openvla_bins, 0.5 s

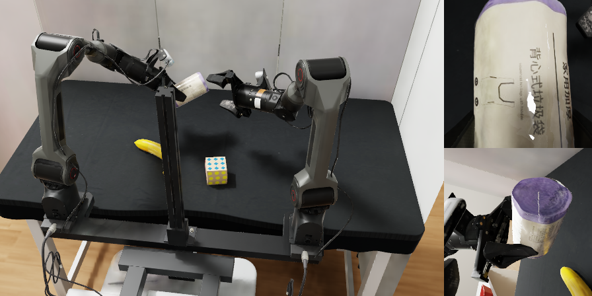R -10 -160 1335, -82 -23 52, 32 58 75, 99. L -125 -162 1407, 79 40 47, 27 45 -85, 58. Camera 979, 0 -75 -67

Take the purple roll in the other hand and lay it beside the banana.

150 133 112 128 127 129 254 36 148 165 133 49 121 45
